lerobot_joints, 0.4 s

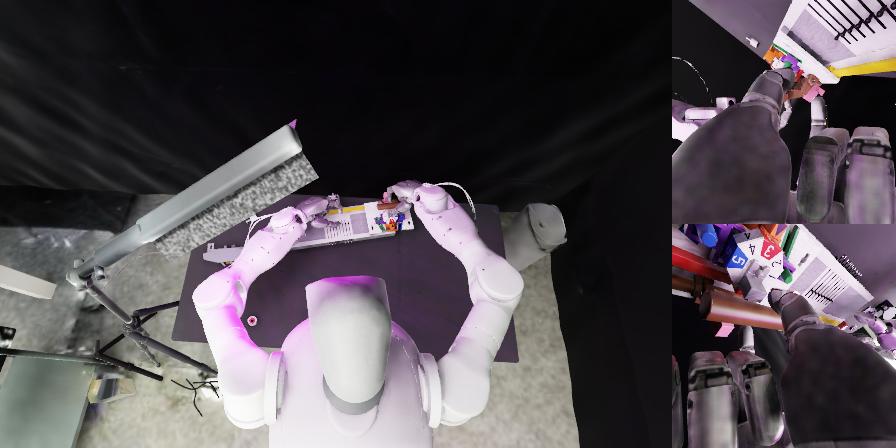R joints 86 -35 -4 59 -88 17 3, 602 -158 124, -4 24 -97, -99 -10 2, 34, tips -46 -74 199, -44 -118 199, -26 -79 97, -5 -80 91, 14 -85 82. L joints 65 -32 14 65 -85 1 8, 555 32 114, -7 -70 -71, 99 -12 2, 31, tips -43 82 193, -43 123 194, -22 83 95, -3 85 90, 15 90 78. Camera 7 29 1301, 40 1 -91, 1 -100 -1
{"right_j1.pos": 86.0, "right_j2.pos": -35.3, "right_j3.pos": -4.3, "right_j4.pos": 58.9, "right_j5.pos": -88.2, "right_j6.pos": 17.4, "right_j7.pos": 2.7, "right_grip.pos": 36, "right_thumb_x.pos": -46.2, "right_thumb_y.pos": -73.6, "right_thumb_z.pos": 198.7, "right_index_x.pos": -44.3, "right_index_y.pos": -117.5, "right_index_z.pos": 199.2, "right_middle_x.pos": -25.5, "right_middle_y.pos": -78.7, "right_middle_z.pos": 97.0, "right_ring_x.pos": -4.5, "right_ring_y.pos": -80.4, "right_ring_z.pos": 90.8, "right_little_x.pos": 14.0, "right_little_y.pos": -84.7, "right_little_z.pos": 81.8, "left_j1.pos": 65.2, "left_j2.pos": -31.9, "left_j3.pos": 13.7, "left_j4.pos": 64.9, "left_j5.pos": -84.6, "left_j6.pos": 0.9, "left_j7.pos": 8.0, "left_grip.pos": 32, "left_thumb_x.pos": -43.5, "left_thumb_y.pos": 81.7, "left_thumb_z.pos": 193.1, "left_index_x.pos": -42.7, "left_index_y.pos": 122.6, "left_index_z.pos": 193.7, "left_middle_x.pos": -22.2, "left_middle_y.pos": 83.2, "left_middle_z.pos": 95.4, "left_ring_x.pos": -3.1, "left_ring_y.pos": 85.0, "left_ring_z.pos": 89.7, "left_little_x.pos": 15.4, "left_little_y.pos": 89.9, "left_little_z.pos": 78.1}

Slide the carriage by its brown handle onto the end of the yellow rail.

{"right_j1.pos": 87.5, "right_j2.pos": -36.7, "right_j3.pos": -3.7, "right_j4.pos": 60.8, "right_j5.pos": -87.9, "right_j6.pos": 19.0, "right_j7.pos": 2.1, "right_grip.pos": 38, "right_thumb_x.pos": -45.8, "right_thumb_y.pos": -74.4, "right_thumb_z.pos": 198.5, "right_index_x.pos": -44.1, "right_index_y.pos": -116.7, "right_index_z.pos": 199.0, "right_middle_x.pos": -25.5, "right_middle_y.pos": -78.7, "right_middle_z.pos": 97.0, "right_ring_x.pos": -4.5, "right_ring_y.pos": -80.4, "right_ring_z.pos": 90.8, "right_little_x.pos": 14.0, "right_little_y.pos": -84.7, "right_little_z.pos": 81.8, "left_j1.pos": 65.2, "left_j2.pos": -31.9, "left_j3.pos": 13.7, "left_j4.pos": 64.9, "left_j5.pos": -84.6, "left_j6.pos": 0.9, "left_j7.pos": 8.0, "left_grip.pos": 34, "left_thumb_x.pos": -43.5, "left_thumb_y.pos": 81.8, "left_thumb_z.pos": 193.1, "left_index_x.pos": -42.5, "left_index_y.pos": 122.0, "left_index_z.pos": 193.6, "left_middle_x.pos": -22.2, "left_middle_y.pos": 83.3, "left_middle_z.pos": 95.3, "left_ring_x.pos": -3.1, "left_ring_y.pos": 85.0, "left_ring_z.pos": 89.7, "left_little_x.pos": 15.4, "left_little_y.pos": 89.9, "left_little_z.pos": 78.1}
